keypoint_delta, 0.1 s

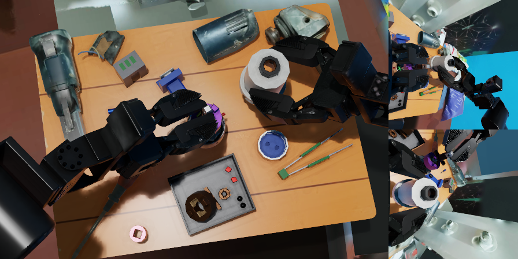R 108 877 269, -78 50 37, 43 0 90, 65. L 12 828 189, 74 52 44, 51 0 -86, 12. Camera 1016, 0 98 19, 100 0 0

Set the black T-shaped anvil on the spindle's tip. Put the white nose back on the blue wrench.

R500500500506500512495500489 L500501500496498511507499491
